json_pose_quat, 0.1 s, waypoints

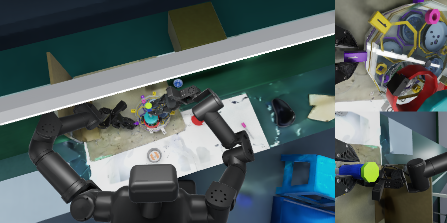R 435 56 293, -22 84 -49, 97 26 0, 24. L 419 171 33, 6 -61 -79, -81 -50 32, 27. Camera 76 -48 1329, 32 1 -95, 6 -100 1
{"right": {"position": [0.435, 0.056, 0.293], "rotation": [0.400, -0.525, -0.685, -0.309], "gripper": 0.024}, "left": {"position": [0.419, 0.171, 0.033], "rotation": [0.273, 0.848, -0.420, 0.170], "gripper": 0.027}}

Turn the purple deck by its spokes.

{"right": {"rotation": [0.400, -0.526, -0.685, -0.308], "gripper": 0.000}, "left": {"position": [0.484, 0.194, 0.030], "rotation": [0.298, 0.732, -0.603, 0.108], "gripper": 0.026}}
